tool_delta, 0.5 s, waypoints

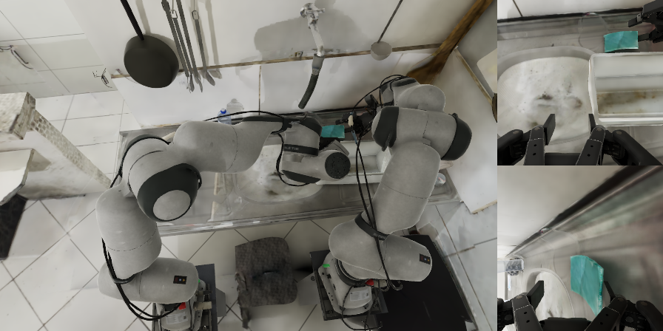R 404 1074 765, -74 64 19, 65 76 -4, 81. L 216 937 488, 1 89 46, 100 0 -2, 50. Camera 1135, -2 88 47, 100 2 0

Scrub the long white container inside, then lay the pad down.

R512497421488500498499 L500500500500500500499
